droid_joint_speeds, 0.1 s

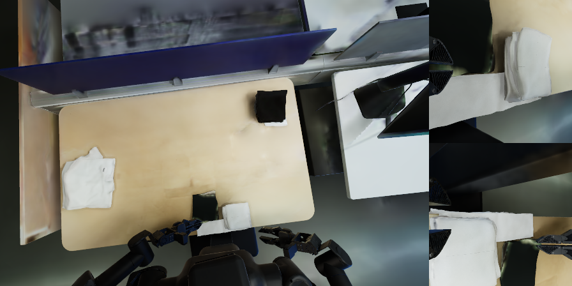R joints 93 -35 -35 -126 5 -37 55, -14 -230 128, -2 74 -67, 100 3 0, 30. L joints 54 74 -17 -134 -3 3 -22, 54 104 50, -2 -74 -67, -100 2 0, 9. Camera 398 -36 1131, 10 0 -100, -12 -99 -1

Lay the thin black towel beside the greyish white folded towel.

[0.00, 0.00, 0.00, 0.00, 0.00, 0.00, 0.00, 0.72, 0.32, 0.09, -0.07, 0.01, -0.19, -0.10, 0.31, 1.00]
